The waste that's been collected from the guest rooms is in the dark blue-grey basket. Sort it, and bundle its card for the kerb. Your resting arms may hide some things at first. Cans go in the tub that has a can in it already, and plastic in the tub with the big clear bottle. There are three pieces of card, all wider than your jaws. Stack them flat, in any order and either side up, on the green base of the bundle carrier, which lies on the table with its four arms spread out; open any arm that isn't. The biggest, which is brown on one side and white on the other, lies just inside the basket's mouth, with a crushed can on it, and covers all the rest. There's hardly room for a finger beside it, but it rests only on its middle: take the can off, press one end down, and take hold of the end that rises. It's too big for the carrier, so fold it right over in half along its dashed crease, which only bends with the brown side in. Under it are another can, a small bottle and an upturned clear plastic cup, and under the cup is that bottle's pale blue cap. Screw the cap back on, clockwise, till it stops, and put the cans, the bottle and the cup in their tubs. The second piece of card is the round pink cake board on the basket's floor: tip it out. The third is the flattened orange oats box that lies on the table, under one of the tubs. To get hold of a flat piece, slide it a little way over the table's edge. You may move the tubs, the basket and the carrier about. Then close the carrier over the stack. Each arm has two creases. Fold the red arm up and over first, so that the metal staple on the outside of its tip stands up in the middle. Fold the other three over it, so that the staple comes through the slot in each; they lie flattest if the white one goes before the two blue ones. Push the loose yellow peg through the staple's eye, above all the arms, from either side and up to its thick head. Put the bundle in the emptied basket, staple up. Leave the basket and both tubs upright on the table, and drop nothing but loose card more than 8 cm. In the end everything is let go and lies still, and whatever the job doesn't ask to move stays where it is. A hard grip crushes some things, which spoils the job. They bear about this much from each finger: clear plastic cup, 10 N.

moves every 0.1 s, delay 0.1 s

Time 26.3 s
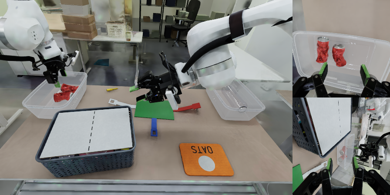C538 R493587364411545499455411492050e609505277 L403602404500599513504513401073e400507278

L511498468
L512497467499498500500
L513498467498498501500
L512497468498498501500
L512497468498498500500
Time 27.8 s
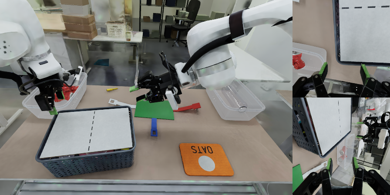C538 R493587364411545499455411492050e609505277 L424598354500600503513503401073e391516236

L513501468
L513503469498498500500
L510517479
L507527491
L503522499
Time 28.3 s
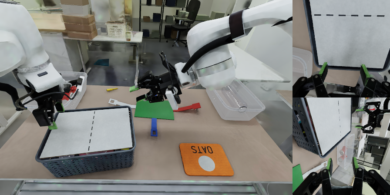C538 R493587364411545499455411492050e609505277 L429602340500600499516499401073e388522227

L503517500
L502515500
L501516500
L501514501
L501510501
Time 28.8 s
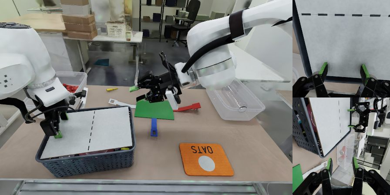C538 R493587364411545499455411492050e609505277 L430611340500600500517500401073e388521228

L501513500
L501509500
L501506500
L501506500
L501508500
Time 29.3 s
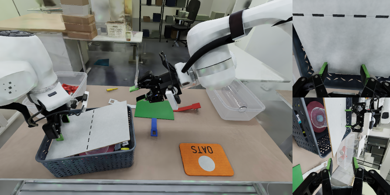C538 R493587364411545499455411492050e609505277 L430615340500600500517500401073e389520229

L501508500
L501508500
L501506500
L501503500
hold
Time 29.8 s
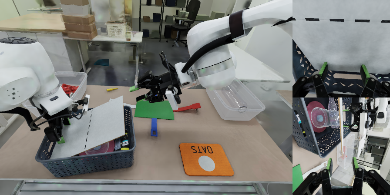C538 R493587364411545499455411492050e609505277 L430619340500600500517500401073e389520230

hold
hold
R490504498
R480508497500500501500
R475511498
R480510500
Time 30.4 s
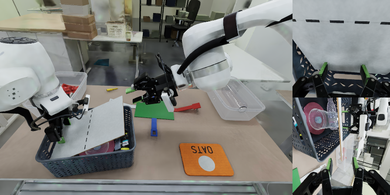C538 R488589362410544499456411492050e607505279 L430618340500600500517500401073e389520231

R486505500
R491503500
R491505501
R491505501
R491505500
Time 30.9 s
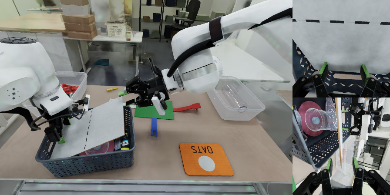C538 R482591362410544499456410492050e603505282 L430618340500600500517500401073e389520231

R492504500
R493503501
R492504501
R493504501
R496502501
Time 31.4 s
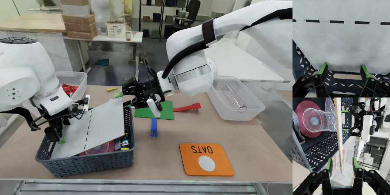C538 R478593361410544499456410492050e600506284 L430619340500600500517500401073e389520231

hold
hold
hold
R499501500500500500460
R499501500500500500460
